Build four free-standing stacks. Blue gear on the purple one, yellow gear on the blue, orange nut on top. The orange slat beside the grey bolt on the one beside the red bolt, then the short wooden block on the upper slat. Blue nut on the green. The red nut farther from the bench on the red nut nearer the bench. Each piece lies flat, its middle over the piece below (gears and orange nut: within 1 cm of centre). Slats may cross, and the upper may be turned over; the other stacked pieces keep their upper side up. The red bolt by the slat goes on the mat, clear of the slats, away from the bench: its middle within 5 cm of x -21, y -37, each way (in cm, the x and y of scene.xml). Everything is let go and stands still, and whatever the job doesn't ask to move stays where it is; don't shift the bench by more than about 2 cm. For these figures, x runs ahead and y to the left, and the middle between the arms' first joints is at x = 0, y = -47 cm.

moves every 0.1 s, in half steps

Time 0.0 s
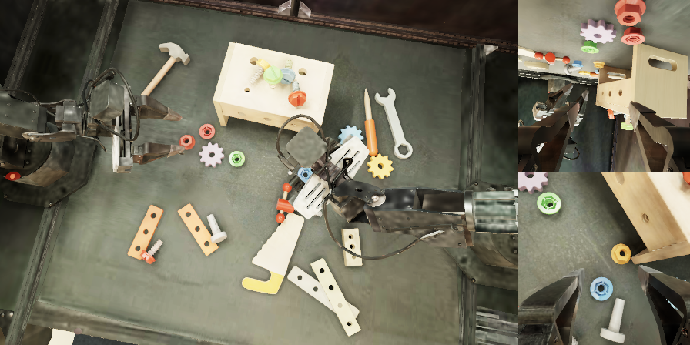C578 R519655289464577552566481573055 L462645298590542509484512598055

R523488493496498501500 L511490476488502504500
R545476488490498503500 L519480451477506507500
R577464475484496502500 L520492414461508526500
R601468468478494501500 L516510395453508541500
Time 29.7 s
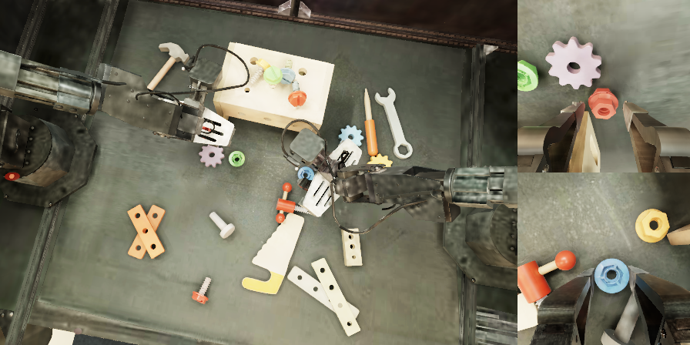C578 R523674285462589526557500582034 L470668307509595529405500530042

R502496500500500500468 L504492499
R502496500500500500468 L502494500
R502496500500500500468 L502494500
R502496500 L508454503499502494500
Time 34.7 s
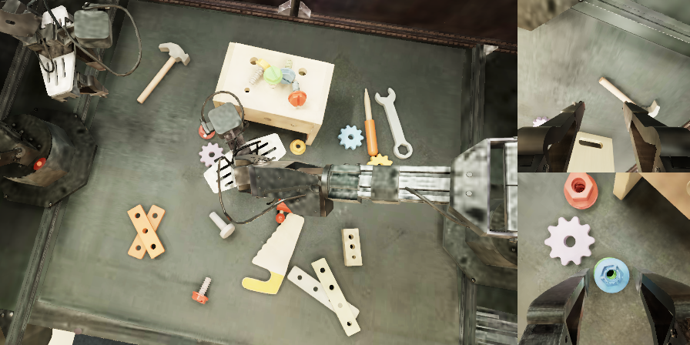C578 R487671294476589540586500551044 L423646324529595507479499598042

R494490499 L504504499
R492490499 L504504499
R492488499 L504502499
R492490499 L504502499
R494492499 L504504499
R494490499 L504504499
R489444495501498508500 L504504499
R487398492502498512500 L504504499
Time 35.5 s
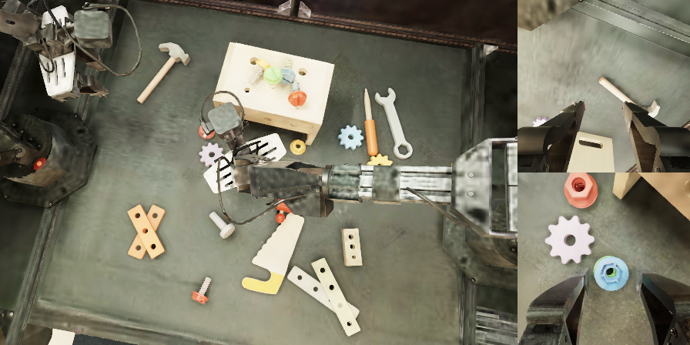C578 R487668293476589540586500552045 L423646324529595507479499598042

R531404463501498510511 L504502499
R580434438499498506511 L504504499
R620472433498488502506 L504504499
R635490443498480502500 L504504499
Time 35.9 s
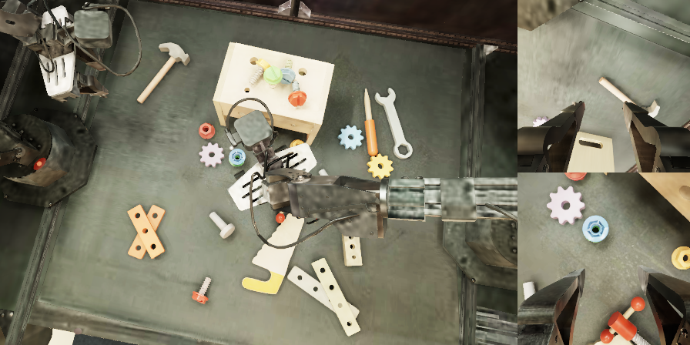C578 R501659284472588538583503556055 L423646324529595507479499598042

R643496480495470505500 L504504499
R648500508493462505500 L504504499
R647502538491452505500 L504502499
R637506554488450504500 L504502499
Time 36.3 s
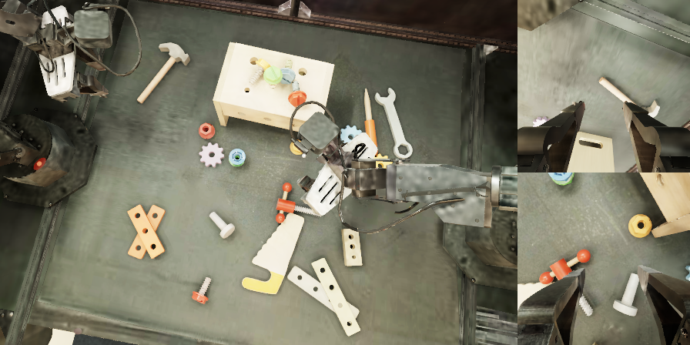C578 R526657285461589524561505579055 L423646324529595507479499598042

R593506542489468506500 L504504499
R567510545486474502500 L504504499
R541510537486474502500 L504504499
R554510567482462501500 L504504497
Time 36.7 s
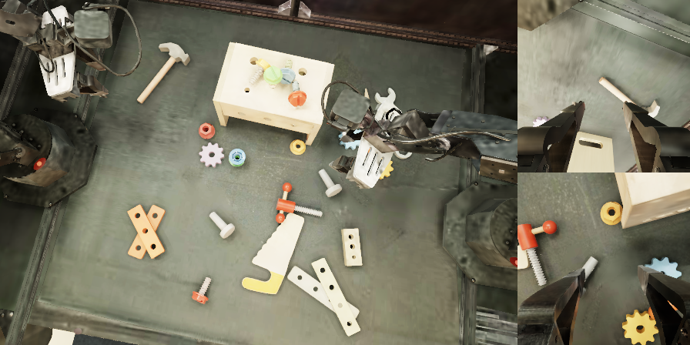C578 R538658293456589510538509592055 L423646324529595507479499598042

R563512588480446499500 L506502499
R564510608477440497500 L504502499
R543532575480462499500 L504502499
R523556533484480498500 L504502499
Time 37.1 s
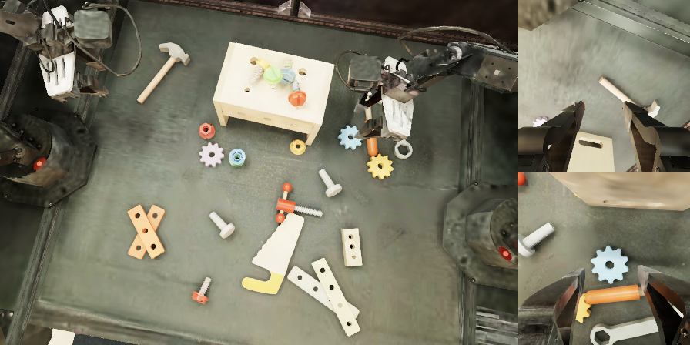C578 R548662308459590488508517598055 L423646324529595507479499598042

R506546503490492499500 L504502499
R503526494494500499500 L504502499
R501512496 L504502499
R501510496
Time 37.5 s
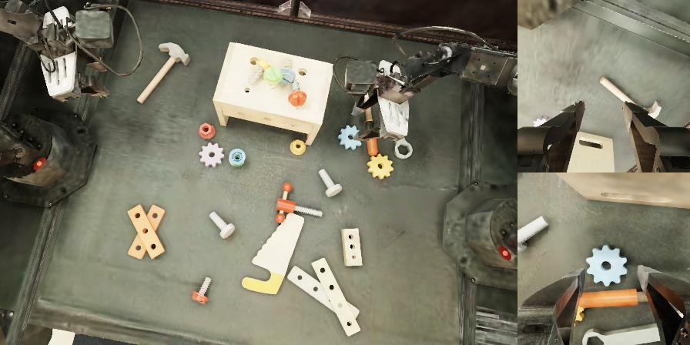C578 R548665309460590485505518598055 L423646324530595506478500598042

R503510494
R503510494
R503510494494502499500
R503510494494502499500
R503510492
R501508496
R501508496
R501508496
R503508495
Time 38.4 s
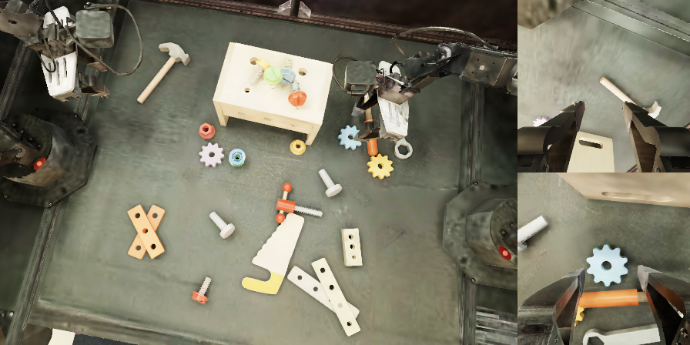C578 R548665308460590485505519598055 L423647324530595506478500598042

R501506496
R502504498
R502504498
R502504498
R502504498
R502504498
R502504498
R502504498
R502504498
R502504498
R502504498
R502504498
R499522494
R497538490498500500500
